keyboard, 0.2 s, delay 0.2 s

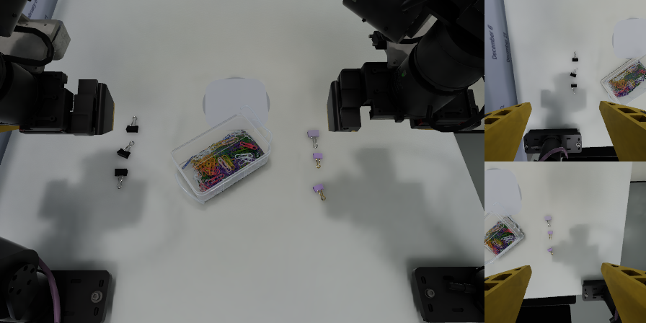R 178 351 249, 1 97 24, 100 -2 1, 93. L -230 353 252, 0 94 34, 100 0 0, 94. Camera 513, 0 88 48, 100 0 0

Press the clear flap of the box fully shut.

esc
